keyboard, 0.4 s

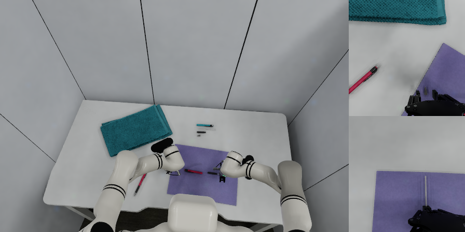R 215 1281 391, 3 99 15, -9 16 -98, 2. L -8 1280 416, -1 99 16, 90 -6 43, 32. Camera 1316, 0 87 48, 100 1 0

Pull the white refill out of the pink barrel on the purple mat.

R> d1 x2 L> f1
